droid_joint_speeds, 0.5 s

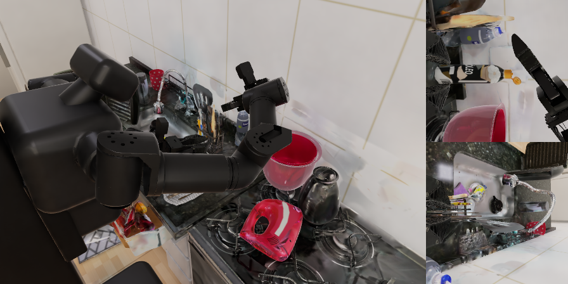R joints -79 -22 68 -73 -44 33 53, 559 102 272, 1 82 -57, 100 -1 -1, 13. L joints 2 40 -46 -135 28 15 50, 429 56 184, 97 -19 -16, -20 -98 0, 28. Camera -117 -669 890, 49 62 -61, 78 -63 -1

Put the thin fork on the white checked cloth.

[0.06, 0.02, 0.02, 0.04, 0.03, -0.07, -0.02, 0.86, 0.00, 0.00, 0.00, 0.00, 0.00, 0.00, 0.00, 0.69]
